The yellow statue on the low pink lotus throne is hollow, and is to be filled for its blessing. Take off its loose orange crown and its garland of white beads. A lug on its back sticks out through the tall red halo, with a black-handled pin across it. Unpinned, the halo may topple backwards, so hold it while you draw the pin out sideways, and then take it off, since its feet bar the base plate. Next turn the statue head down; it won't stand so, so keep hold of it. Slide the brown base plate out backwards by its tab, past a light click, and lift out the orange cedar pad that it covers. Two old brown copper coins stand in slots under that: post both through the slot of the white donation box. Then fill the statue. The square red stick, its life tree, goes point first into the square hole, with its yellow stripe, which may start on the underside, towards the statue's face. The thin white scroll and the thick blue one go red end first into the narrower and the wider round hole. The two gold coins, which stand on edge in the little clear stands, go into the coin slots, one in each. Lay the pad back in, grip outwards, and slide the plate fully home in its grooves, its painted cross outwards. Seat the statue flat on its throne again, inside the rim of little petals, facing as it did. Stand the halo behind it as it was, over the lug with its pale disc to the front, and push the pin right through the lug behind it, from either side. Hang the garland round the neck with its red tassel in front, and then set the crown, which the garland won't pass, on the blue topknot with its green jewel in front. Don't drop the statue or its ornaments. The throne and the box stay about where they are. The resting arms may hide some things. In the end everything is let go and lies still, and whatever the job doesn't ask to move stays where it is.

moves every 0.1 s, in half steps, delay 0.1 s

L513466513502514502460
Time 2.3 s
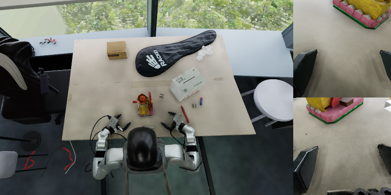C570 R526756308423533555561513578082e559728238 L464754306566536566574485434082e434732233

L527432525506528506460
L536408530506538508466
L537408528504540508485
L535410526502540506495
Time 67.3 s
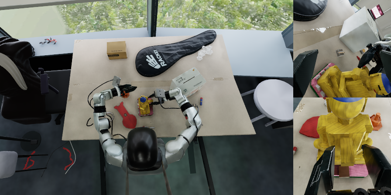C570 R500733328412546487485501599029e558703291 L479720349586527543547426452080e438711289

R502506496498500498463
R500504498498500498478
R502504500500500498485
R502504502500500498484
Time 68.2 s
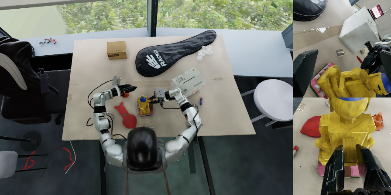C570 R500733327412546485484501599016e558703291 L479720349586527543547426452080e438711289

R500472500
R502458500
R502446500
R494432500504498506490
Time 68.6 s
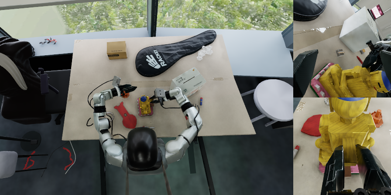C570 R502732327414549487487504599016e559701291 L479720349586527543547426452080e438711289

R490442499504496508490
R492460500504496506490
R492472498504496506490
R492474500506498508490
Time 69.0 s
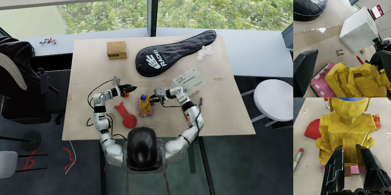C570 R501728327414549486486504599016e559699291 L479720349586527543547426452080e438711289

R492474500506496508490
R492474502506498508490
R496480502504498504490
R496486502
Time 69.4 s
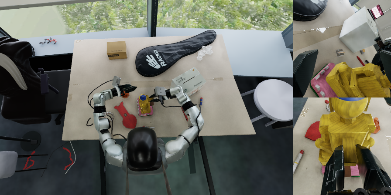C570 R501725327413547486486502599016e559698291 L479720349586527543547426452080e438711289

R498492500
hold
hold
hold
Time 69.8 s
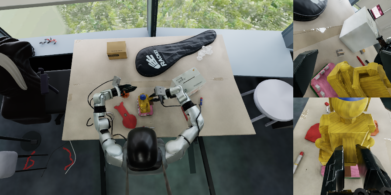C570 R501724327413547486484501599016e560697290 L479720349586527543547426452080e438711289

hold
R516492501512492497490
R530484500526484493490 L502500500502500498500
R540480504537480490490
R540482506539480490490
R534484508539480490490
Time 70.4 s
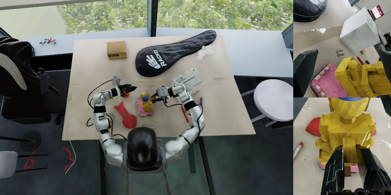C570 R506720327417553485472483594016e561696290 L479720349586526544547426452080e438711289

R534486508541480490490
R530486510541482490490
R527488512543482490490
R523488513543484490490
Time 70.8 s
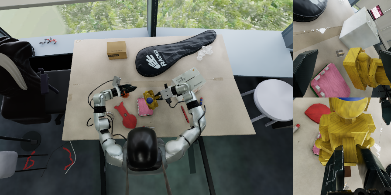C570 R511718328420559487461465585016e561695289 L479720349586526544547426452080e438711289

R521490515543486490490
R517492517541486490490
R513492517541486490490
R509494519543488490490e500482500
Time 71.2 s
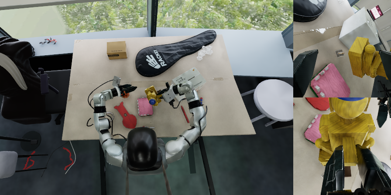C570 R514716330425566495450448569016e561693289 L479720349586526543547426451080e438711289

R505496518542488492490e502482498
R503500518540490492490
R501508516539490490490
R499506518543492490490
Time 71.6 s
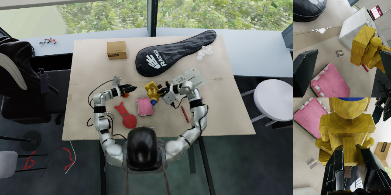C570 R514715333428569507443435550016e561691289 L479720349586526543547426451080e438711289

R497504518543492490490
R493502520542492492490
R491508520542492492490
R491512520543494490490
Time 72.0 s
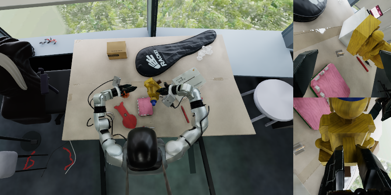C570 R513715336430569520437428528016e562691288 L479720349586526543547426451080e438711289

R489512519545496490490
R487510519545496488490
R485510521545498490490
R485510521545498490490
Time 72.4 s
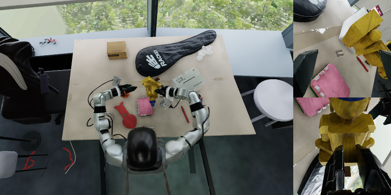C570 R510717338434567534431428505016e564692286 L479720349586526543547426451080e438711289

R485512521547500489490
R485512521547500489490
R483510521549500489490
R483512521549500487490
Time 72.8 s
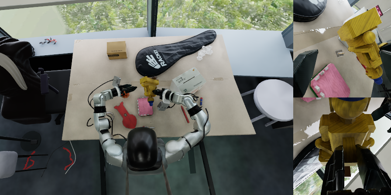C570 R507721340438561550424437484016e566696284 L479720349586526543546426451080e438711289

R481512519549502487490
R479514517549502487490e498542496
R481514515549502485490e496544496
R485512513547502485490
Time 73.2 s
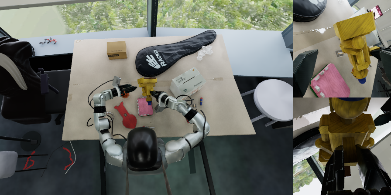C570 R504726341442555561420448471016e566701283 L479720349586526543546426451080e438711289

R491506514545504486490
R491508510537502490490
R492510506529502490490
R492506504525502491490
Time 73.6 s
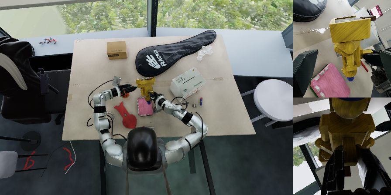C570 R503728342447546571416462462016e565706282 L479720349586526543546426451080e438711289

R492508502522502493490
R494510502522502493490
R494506502522500493490
R494500502516500497490
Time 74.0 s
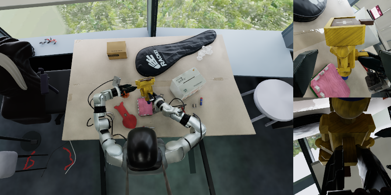C570 R502731342450542576414471459016e565709282 L479720349586526543546426451080e438711289

R494496500510500501490
R496494500506500502490
R496494500506500504490
R496494500506500504490
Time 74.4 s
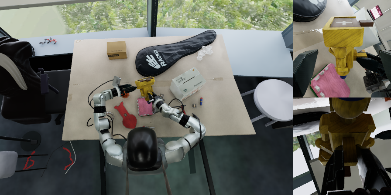C570 R502731342450541576413473459016e564709282 L479720349586526543546426451080e438711289

R496494500506500504490
R494494500
R496496500
hold
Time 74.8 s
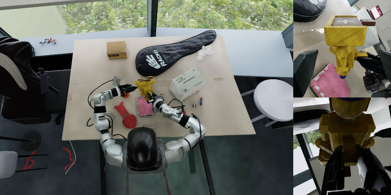C570 R501731343450539577414472458016e564710282 L479720349586526543546426451080e438711289

hold
hold
hold
L516506509500502502500
L533512520
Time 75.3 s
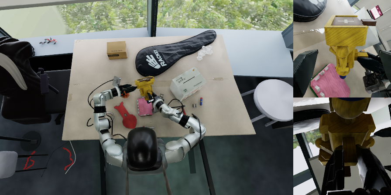C570 R501730343450538577414472458016e564710282 L480720349587525543546426451080e439711289

L541522524
L535522524498500504500
L525518519
L517516517
